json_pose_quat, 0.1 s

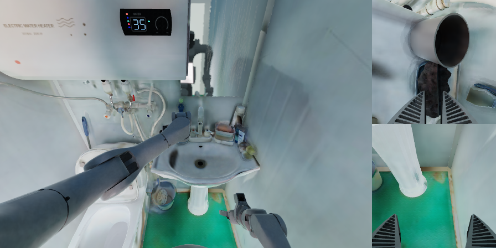R 429 -242 -103, 49 -2 -87, -2 -100 1, 119. L 759 57 191, 64 4 -77, 76 5 64, 26. Base. Camera 46 25 744, 84 -1 -54, -1 -100 0
{"right": {"position": [0.429, -0.242, -0.103], "rotation": [0.007, 0.968, -0.009, 0.252], "gripper": 0.119}, "left": {"position": [0.759, 0.057, 0.191], "rotation": [0.233, 0.643, 0.685, 0.250], "gripper": 0.026}, "base": [0.000, 0.000, 0.000]}

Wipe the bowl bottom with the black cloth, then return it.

{"right": {"rotation": [0.007, 0.967, -0.009, 0.253]}, "left": {"position": [0.754, 0.049, 0.182], "rotation": [0.232, 0.647, 0.685, 0.242], "gripper": 0.027}}
